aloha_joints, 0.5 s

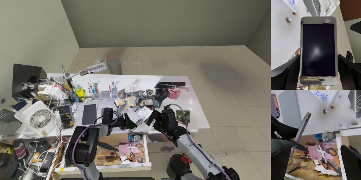R joints 16 68 42 -13 -6 44, 311 -91 144, 71 33 -62, -15 -79 -60, 87. L joints -8 102 44 22 58 -27, 333 28 85, 31 -90 -32, -40 -42 81, 63. Camera -88 14 886, 69 -1 -73, -3 -100 -1
[-0.146, 1.787, 0.762, 0.388, 1.006, -0.476, 0.72, 0.288, 1.179, 0.734, -0.228, -0.112, 0.771, 0.99]

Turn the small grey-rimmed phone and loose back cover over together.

[-0.072, 1.652, 0.644, 0.622, 0.964, -0.961, 0.25, 0.287, 1.332, 0.588, 0.235, -0.305, 1.194, 1.00]
